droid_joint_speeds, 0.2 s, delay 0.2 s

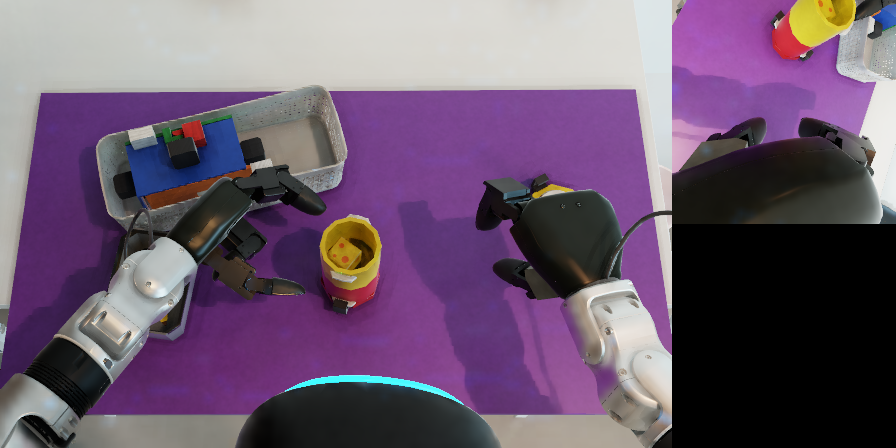R joints -14 -55 38 -16 -21 17 -10, 305 -109 99, 15 53 -83, 79 44 43, 30, tips -31 64 135, -30 102 127, -56 41 57. L joints -17 46 -36 2 -27 7 -3, 290 68 99, -14 -94 -32, 99 -13 -4, 70, tips 10 43 133, 9 124 137, 44 42 57. Camera 13 6 855, 37 4 -93, 8 -100 -1

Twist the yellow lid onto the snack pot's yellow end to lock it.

[0.08, 0.44, -0.41, 0.00, 0.40, 0.99, -0.02, 0.62, 0.000, 0.000, 0.000, 0.000, 0.000, 0.000, 0.000, 0.000, 0.000, 0.00, 0.00, 0.00, 0.00, 0.00, 0.00, 0.00, 0.21, 0.000, 0.000, 0.000, 0.000, 0.000, 0.000, 0.000, 0.000, 0.000]
